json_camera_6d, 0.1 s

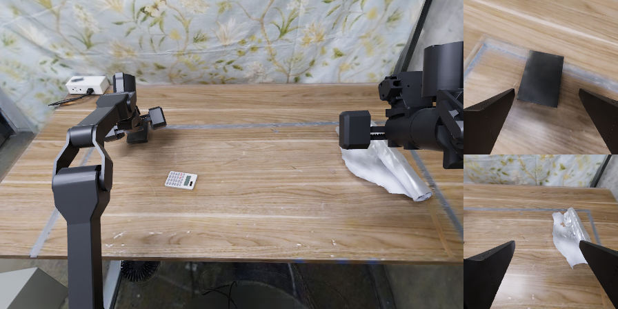R 273 -49 515, 1 -11 99, 100 -3 -1, 86. L -304 -80 884, -16 14 98, 94 -29 20, 86. Camera 635, -3 -68 -73
{"right": {"position": [0.273, -0.049, 0.515], "rotation": [-0.036, -0.993, -0.109, 0.999, -0.035, -0.012], "gripper": 0.086}, "left": {"position": [-0.304, -0.080, 0.884], "rotation": [-0.308, -0.947, 0.087, 0.937, -0.286, 0.198], "gripper": 0.086}}

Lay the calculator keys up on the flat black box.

{"right": {"position": [0.272, -0.049, 0.515], "rotation": [-0.037, -0.993, -0.109, 0.999, -0.035, -0.012], "gripper": 0.086}, "left": {"position": [-0.281, -0.066, 0.878], "rotation": [-0.414, -0.902, 0.124, 0.896, -0.381, 0.227], "gripper": 0.086}}
